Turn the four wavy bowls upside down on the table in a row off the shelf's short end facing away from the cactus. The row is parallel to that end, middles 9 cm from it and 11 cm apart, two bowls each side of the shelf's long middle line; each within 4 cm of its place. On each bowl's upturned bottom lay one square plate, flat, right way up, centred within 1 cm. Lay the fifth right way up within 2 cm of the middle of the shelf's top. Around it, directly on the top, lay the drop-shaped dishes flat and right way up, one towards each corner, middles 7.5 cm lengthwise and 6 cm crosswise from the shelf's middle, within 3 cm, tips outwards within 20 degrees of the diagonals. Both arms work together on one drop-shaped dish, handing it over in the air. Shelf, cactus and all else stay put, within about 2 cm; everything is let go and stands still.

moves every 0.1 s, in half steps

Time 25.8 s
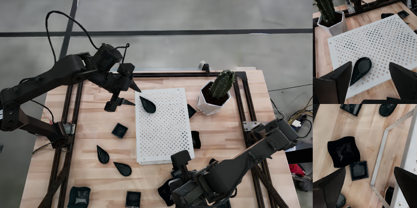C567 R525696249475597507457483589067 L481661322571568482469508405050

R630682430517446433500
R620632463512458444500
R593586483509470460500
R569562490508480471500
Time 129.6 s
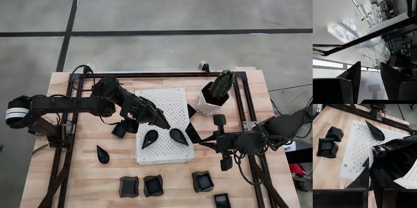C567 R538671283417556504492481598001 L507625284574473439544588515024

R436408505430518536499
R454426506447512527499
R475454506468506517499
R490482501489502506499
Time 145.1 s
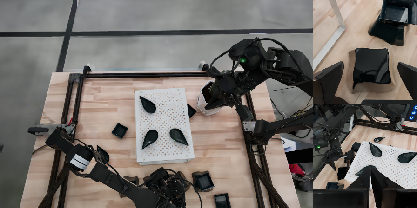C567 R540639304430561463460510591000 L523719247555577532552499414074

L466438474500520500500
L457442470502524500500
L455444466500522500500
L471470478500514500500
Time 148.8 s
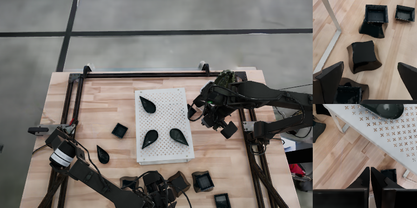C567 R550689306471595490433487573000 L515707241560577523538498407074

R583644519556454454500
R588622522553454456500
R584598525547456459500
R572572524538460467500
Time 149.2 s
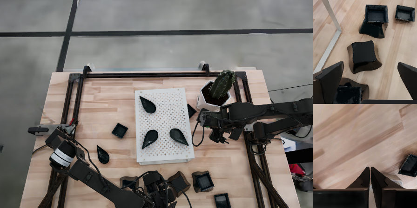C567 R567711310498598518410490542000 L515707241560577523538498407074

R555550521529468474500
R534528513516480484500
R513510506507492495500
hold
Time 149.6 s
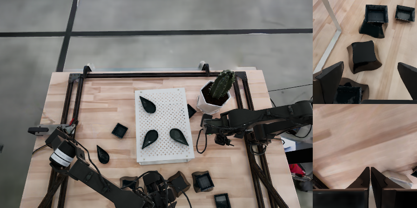C567 R573716312504596528405495530000 L515707241560577523538498407074

hold
hold
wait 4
R496502501
R492504501498500500500
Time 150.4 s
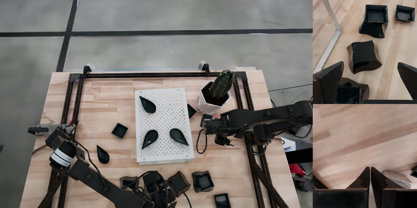C567 R573716312504596528405495530000 L515707241560577523538498407074

R490506501496500501500
R490504501
R492506501496498501500
R492506501
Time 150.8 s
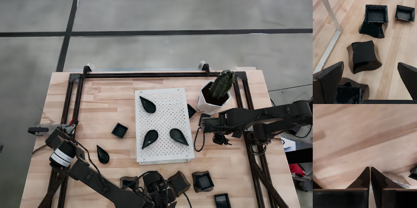C567 R571717313503596526405495530000 L515707241560577523538498407074

R492506501496498503500
R492504499
R492506501
R490506501496500501500
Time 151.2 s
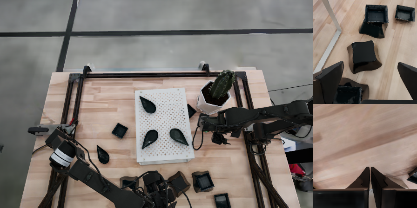C567 R569718313502597524405494530000 L515707241560577523538498407074

R490504501
R492504501
R492504499498498500500
R492504501
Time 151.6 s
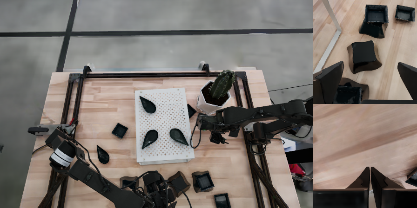C567 R568719313502597523405495530000 L515707241560577523538498407074

R492504501496498501500
R492504501
R490504501
R490506501498498502500
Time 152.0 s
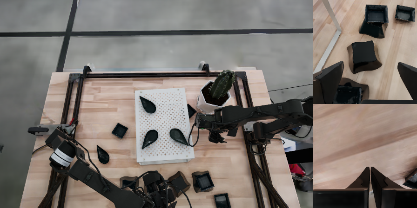C567 R566720314501598521404495529000 L515707241560577523538498407074

R490506501496498501500
R492506501
R490504501496500501500
R490504501
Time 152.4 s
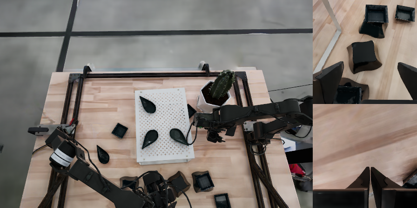C567 R565721314501598519404495529000 L515707241560577523538498407074

R492502501
R492502501498498500500
R492504501
R490504501
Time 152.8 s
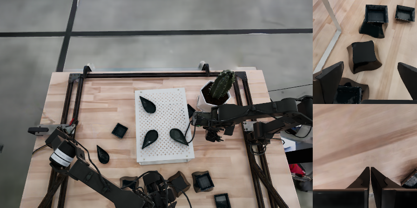C567 R563722314500598518404495528000 L515707241560577523538498407074

R490504501498498500500
R490502503
R490502503496500501500
R490504501
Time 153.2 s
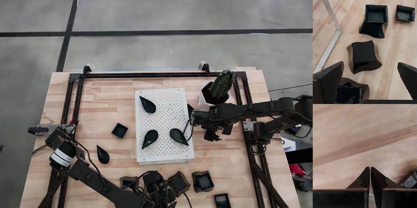C567 R561723315500599516404496528000 L515707241560577523538498407074

R490504501
R490502503498498500500
R490502503
R494502503
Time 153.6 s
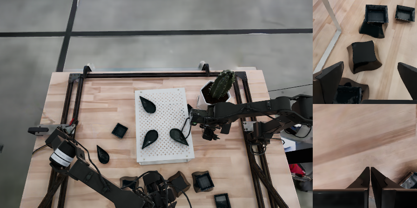C567 R560723315500599515404496527000 L515707241560577523538498407074

R492502501
R492502503
R490502503498500500500
R490502503
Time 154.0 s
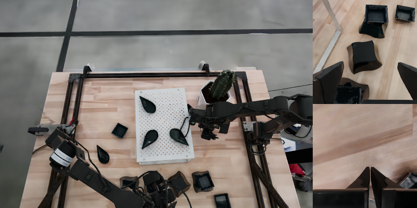C567 R558724316500599514404496528000 L515707241560577523538498407074

R488502504
R490502503
R490502503498498500500
R490502503
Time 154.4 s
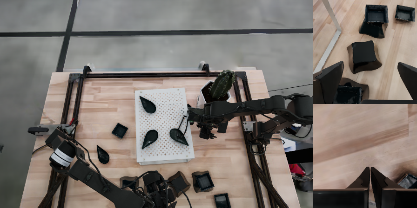C567 R557724317500599514404496527000 L515707241560577523538498407074

R490502503
R490502503
R492502503
R492500503
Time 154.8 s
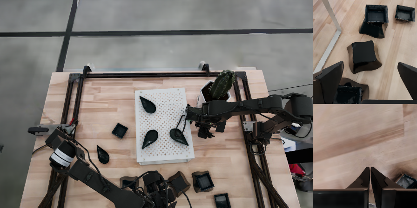C567 R555724317500599513404496527000 L515707241560577523538498407074

R493500505498500500500
R491500505
R491502505
R492502503
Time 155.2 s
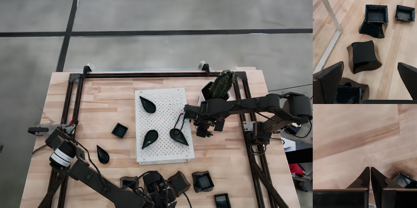C567 R553725318500599513404496527000 L515707241560577523538498407074

R490500503
R491500505
R491500505
R493502505
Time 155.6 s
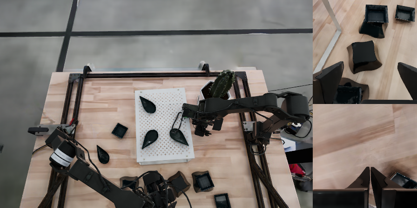C567 R552725319500599513404496527000 L515707241560577523538498407074

R491500505
R491502505
R492500503
R496500503
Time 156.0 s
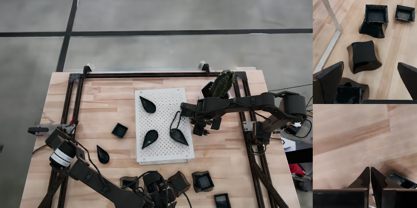C567 R550725320500599513404496527000 L515707241560577523538498407074

R497500506502500502500
R497502508504500499500
R495502509506500499500
R493500509506502501500
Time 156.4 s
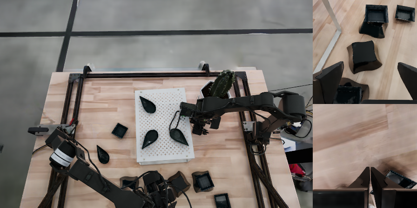C567 R549725322499599515404495527000 L515707241560577523538498407074

R495500511
R495498509504502501500
R497500508
R495500507506500499500
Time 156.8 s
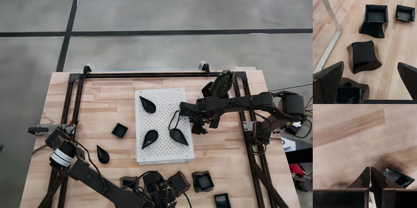C567 R549725323499598518404494528000 L515707241560577523538498407074

R495500509506502499500
R493500509506502501500
R495500511
R497500508504500501500
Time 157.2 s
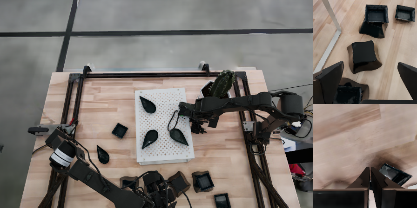C567 R548725325499598521404493528000 L515707241560577523538498407074

R497500506
R495500507504502501500
R495500509506502501500
R495500511506502499500
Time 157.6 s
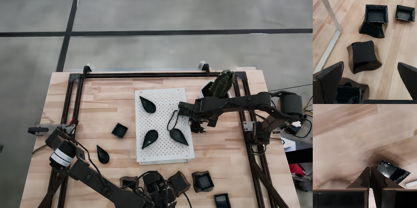C567 R547725327498597525405491529000 L515707241560577523538498407074

R495500511506502499500
R495500509
R497500508504502501500
R495500507
